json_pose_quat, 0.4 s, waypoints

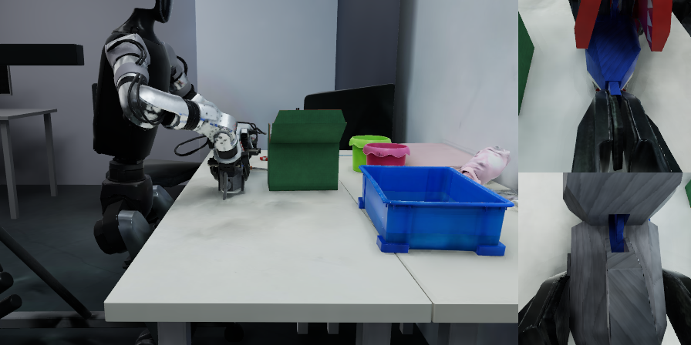R 215 -53 33, 5 65 -76, 100 -7 0, 61. L 224 45 34, -6 -92 -39, -100 6 1, 6. Camera 307 -1138 272, -2 98 -20, 100 2 0
{"right": {"position": [0.215, -0.053, 0.033], "rotation": [0.238, -0.684, -0.640, -0.256], "gripper": 0.061}, "left": {"position": [0.224, 0.045, 0.034], "rotation": [0.404, 0.575, -0.603, 0.376], "gripper": 0.006}}

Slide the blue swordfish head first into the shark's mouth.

{"right": {"position": [0.213, -0.054, 0.030], "rotation": [0.240, -0.686, -0.640, -0.249], "gripper": 0.049}, "left": {"position": [0.222, 0.020, 0.033], "rotation": [0.406, 0.570, -0.602, 0.385], "gripper": 0.000}}
